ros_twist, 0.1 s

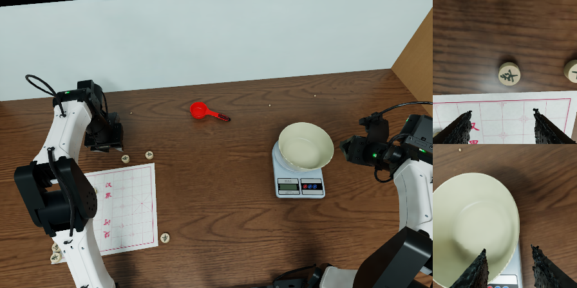R 338 -399 178, 67 12 -74, -13 -95 -27, 32. L 458 282 94, 5 -1 -100, 1 -100 1, 39. Camera 23 -15 813, 50 -3 -87, -10 -99 -2

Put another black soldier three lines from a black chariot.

right_twist: {linear: {x: 0.000, y: 0.000, z: 0.000}, angular: {x: 0.00, y: 0.00, z: 0.00}}
right_gripper: {position: 0.032}
left_twist: {linear: {x: -0.006, y: 0.002, z: -0.027}, angular: {x: 0.00, y: 0.02, z: 0.00}}
left_gripper: {position: 0.040}
